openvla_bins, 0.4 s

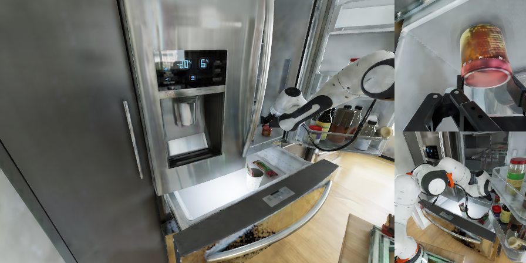R 472 -41 1069, 5 43 90, -100 0 5, 58. Camera 499, -2 -90 -43

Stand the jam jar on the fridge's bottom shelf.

128 129 126 126 128 127 204
